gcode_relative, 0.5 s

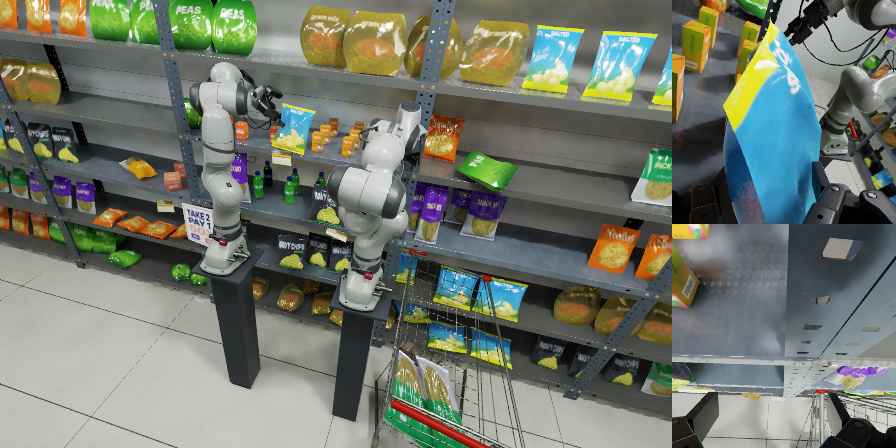R 356 -361 795, 49 -1 -87, 1 -100 2, 88. L 457 213 865, -30 -85 -43, -92 13 38, 66. Camera -1075 -414 1415, 81 18 -56, 26 -96 6

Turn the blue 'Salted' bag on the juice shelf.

T2 G91 G1 X1.9 Y-0.6 Z-4.2 A0.1 B-0.2 C-0.8 S65.5
